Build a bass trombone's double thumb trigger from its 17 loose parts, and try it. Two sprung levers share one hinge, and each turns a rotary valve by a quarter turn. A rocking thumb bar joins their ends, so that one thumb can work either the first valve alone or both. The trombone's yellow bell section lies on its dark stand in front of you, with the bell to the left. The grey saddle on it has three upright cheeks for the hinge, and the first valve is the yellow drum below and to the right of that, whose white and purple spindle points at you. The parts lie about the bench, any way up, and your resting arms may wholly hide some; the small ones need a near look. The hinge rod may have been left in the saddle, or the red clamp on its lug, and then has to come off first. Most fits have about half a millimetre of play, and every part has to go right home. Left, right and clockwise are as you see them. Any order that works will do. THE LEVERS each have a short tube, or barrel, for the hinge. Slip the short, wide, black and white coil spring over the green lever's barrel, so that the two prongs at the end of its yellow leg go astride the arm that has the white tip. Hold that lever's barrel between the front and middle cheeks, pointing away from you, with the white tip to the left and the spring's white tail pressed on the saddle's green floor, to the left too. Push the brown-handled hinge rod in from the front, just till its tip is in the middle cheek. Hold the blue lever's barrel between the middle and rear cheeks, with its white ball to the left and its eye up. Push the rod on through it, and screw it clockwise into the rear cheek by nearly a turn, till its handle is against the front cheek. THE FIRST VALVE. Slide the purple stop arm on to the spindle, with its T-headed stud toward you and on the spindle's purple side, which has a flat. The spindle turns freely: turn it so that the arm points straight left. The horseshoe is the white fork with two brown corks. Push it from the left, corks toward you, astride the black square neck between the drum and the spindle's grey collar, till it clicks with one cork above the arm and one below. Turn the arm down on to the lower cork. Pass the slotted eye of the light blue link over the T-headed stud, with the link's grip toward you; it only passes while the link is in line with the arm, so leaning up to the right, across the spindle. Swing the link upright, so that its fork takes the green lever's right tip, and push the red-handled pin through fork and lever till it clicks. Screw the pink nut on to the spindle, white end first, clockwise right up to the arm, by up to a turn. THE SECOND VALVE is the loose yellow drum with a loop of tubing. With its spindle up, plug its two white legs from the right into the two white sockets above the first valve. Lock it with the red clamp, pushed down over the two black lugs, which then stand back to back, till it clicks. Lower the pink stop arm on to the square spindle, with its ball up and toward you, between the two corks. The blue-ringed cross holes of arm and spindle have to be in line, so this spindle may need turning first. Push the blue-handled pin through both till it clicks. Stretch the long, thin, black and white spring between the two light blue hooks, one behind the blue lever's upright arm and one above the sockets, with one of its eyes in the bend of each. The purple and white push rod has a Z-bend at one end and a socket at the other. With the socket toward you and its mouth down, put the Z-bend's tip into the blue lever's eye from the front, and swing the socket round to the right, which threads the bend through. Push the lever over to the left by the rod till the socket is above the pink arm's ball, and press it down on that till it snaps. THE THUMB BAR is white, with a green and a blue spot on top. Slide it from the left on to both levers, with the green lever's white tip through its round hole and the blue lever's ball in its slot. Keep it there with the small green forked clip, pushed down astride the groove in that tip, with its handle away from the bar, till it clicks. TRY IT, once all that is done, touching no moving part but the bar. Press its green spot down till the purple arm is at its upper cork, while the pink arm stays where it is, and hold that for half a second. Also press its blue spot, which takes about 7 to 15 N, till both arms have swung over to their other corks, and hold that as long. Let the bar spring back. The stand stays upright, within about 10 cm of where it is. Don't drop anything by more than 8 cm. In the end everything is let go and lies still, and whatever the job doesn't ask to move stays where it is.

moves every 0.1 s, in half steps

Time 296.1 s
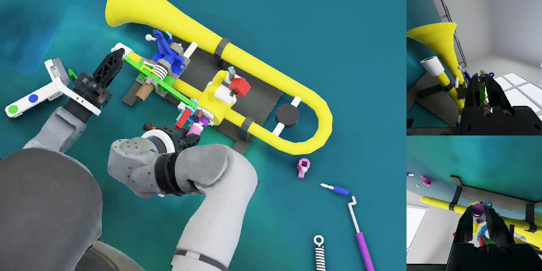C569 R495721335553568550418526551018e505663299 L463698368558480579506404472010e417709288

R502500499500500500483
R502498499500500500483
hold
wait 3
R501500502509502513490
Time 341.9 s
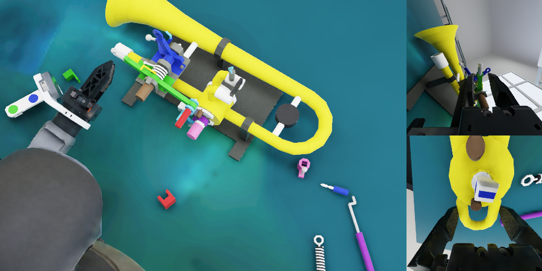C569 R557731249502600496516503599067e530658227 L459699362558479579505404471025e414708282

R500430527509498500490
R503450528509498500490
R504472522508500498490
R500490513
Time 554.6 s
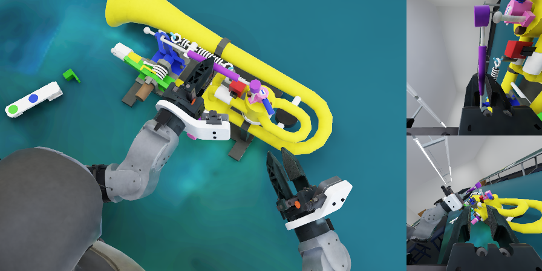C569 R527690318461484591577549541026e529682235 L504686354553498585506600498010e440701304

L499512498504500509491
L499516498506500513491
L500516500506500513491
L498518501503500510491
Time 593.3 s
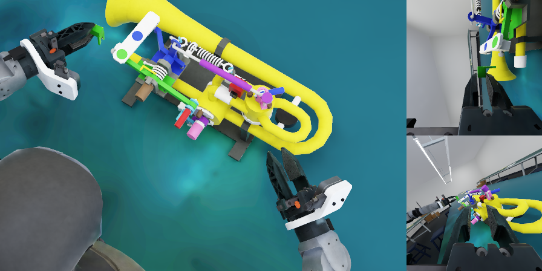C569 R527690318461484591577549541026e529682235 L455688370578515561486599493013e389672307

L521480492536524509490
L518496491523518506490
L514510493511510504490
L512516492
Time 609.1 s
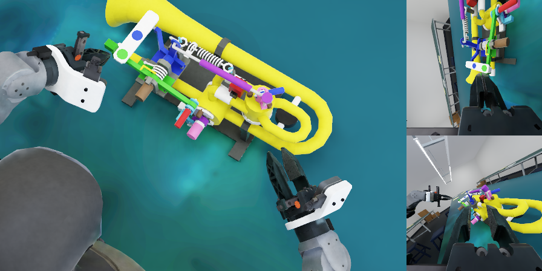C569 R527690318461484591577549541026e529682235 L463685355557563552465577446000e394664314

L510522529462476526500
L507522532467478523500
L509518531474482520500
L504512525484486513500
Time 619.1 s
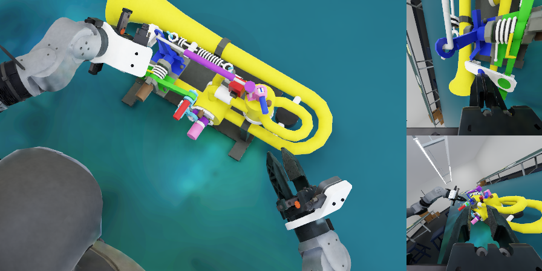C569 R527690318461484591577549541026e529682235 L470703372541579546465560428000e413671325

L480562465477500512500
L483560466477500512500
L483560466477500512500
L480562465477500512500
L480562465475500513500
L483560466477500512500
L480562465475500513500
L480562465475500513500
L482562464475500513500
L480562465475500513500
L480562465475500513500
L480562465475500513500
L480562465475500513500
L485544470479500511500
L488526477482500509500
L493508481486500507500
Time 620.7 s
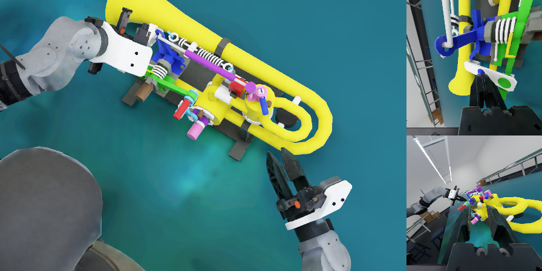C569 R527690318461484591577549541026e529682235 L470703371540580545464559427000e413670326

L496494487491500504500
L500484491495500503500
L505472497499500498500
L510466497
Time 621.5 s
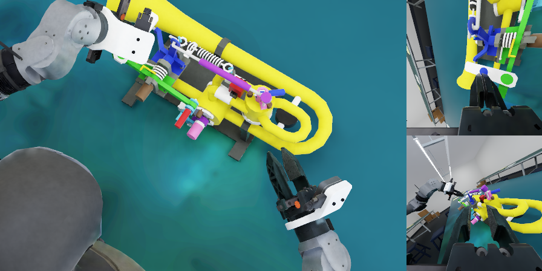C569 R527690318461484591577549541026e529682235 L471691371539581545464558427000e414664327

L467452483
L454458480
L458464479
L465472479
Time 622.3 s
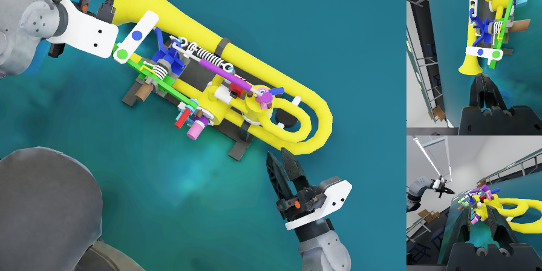C569 R527690318461484591577549541026e529682235 L459681367539580545465558427000e405659323

L486494489
L487494491
L487494491
L485494492
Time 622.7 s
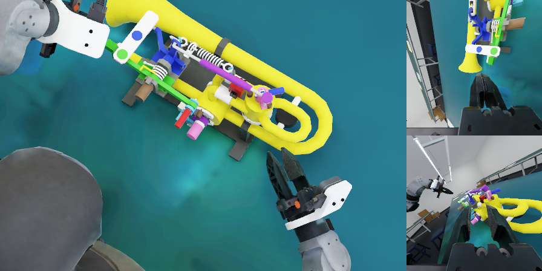C569 R527690318461484591577549541026e529682235 L457679366539580545465558427000e403658321

L487496491
L492498493
L497502495
L498504496
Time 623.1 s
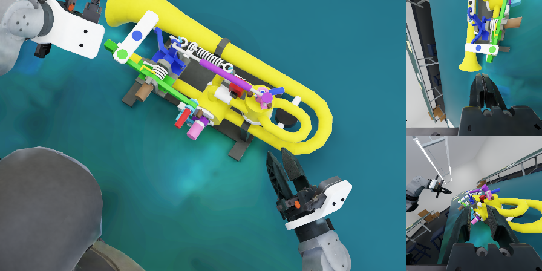C569 R527690318461484591577549541026e529682235 L456679365539580545465558427000e402658321

L498504496
L497502499
L497502499
hold
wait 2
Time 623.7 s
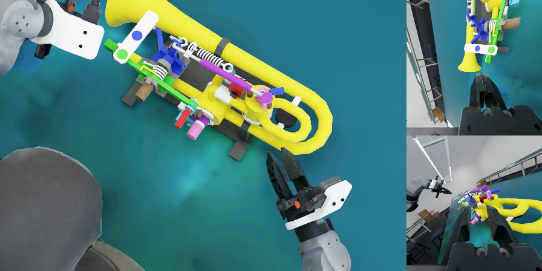C569 R527690318461484591577549541026e529682235 L456679365539581544465558426000e401658320

hold
L500500500500500500540
L500502500500500500540
L500500500500500500529
L500500500500500500509
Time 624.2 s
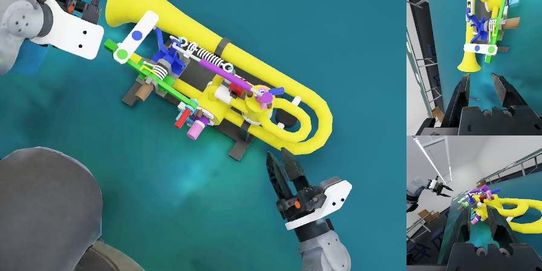C569 R527690318461484591577549541026e529682235 L455679365539581544465557426039e401658320

hold
hold
hold
hold
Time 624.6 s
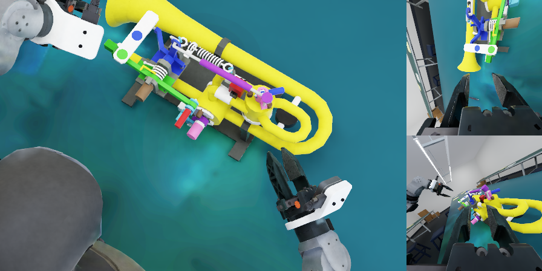C569 R527690318461484591577549541026e529682235 L455679365539581544465557426040e401658320

hold
hold
hold
hold
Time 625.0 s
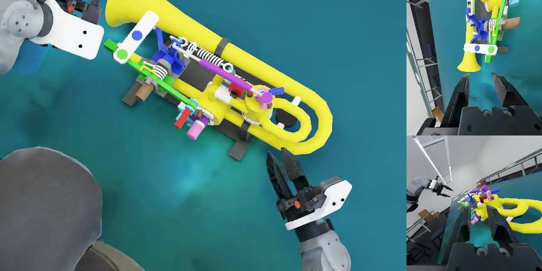C569 R527690318461484591577549541026e529682235 L455679365539581544465557426040e401658320

hold
hold
hold
hold
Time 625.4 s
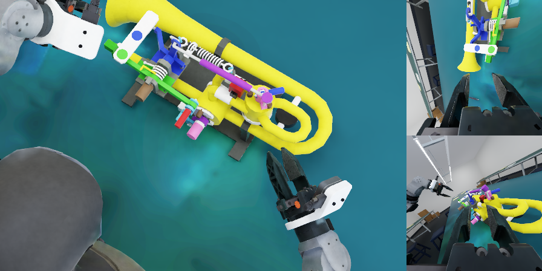C569 R527690318461484591577549541026e529682235 L455679365539581544465557426040e401658320

done
